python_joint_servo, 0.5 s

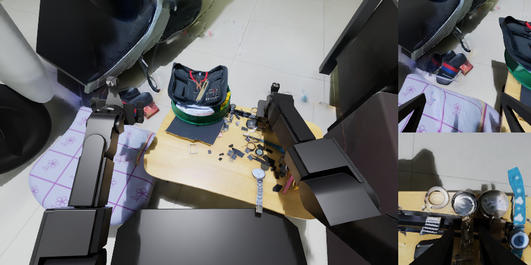R joints -28 8 14 -55 -16 -20 60, 648 -249 23, 34 -9 -94, -23 -97 1, 30. L joints 6 -11 0 95 2 0 -44, 601 277 163, 84 10 -54, 1 -99 -16, 99. Torso joints 249. Base. Camera 218 27 626, 51 0 -86, -1 -100 0
right.servo_j([-0.486, 0.138, 0.236, -0.955, -0.284, -0.341, 1.045])
right.gripper.move(0.030)
left.servo_j([0.098, -0.187, -0.002, 1.664, 0.029, 0.001, -0.771])
left.gripper.move(0.099)
torso.move(0.249)
base.move(0.000, 0.000, 0.000)

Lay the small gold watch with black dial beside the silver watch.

right.servo_j([-0.495, 0.132, 0.232, -0.909, -0.291, -0.329, 1.003])
